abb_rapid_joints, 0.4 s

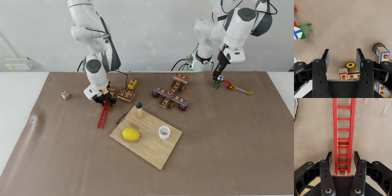R joints 15 2 0 -139 1 139 21, 457 -280 25, -5 0 -100, -10 -100 0, 49. L joints -36 -30 20 -138 11 111 -70, 400 342 220, 0 0 -100, 77 -64 0, 49. Camera 1043 -50 897, -59 1 -81, 1 100 1
T_ROB_R: MoveAbsJ [14.7,2.1,0.0,-138.7,0.9,138.6,20.5], vmax, fine, tool0;
T_ROB_R: g_MoveTo 49.5;
T_ROB_L: MoveAbsJ [-36.4,-29.6,20.2,-138.3,10.5,110.8,-69.9], vmax, fine, tool0;
T_ROB_L: g_MoveTo 49.2;

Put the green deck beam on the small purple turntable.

T_ROB_R: MoveAbsJ [14.5,1.5,0.0,-139.0,0.9,138.9,20.5], vmax, fine, tool0;
T_ROB_R: g_MoveTo 50.1;
T_ROB_L: g_MoveTo 49.6;
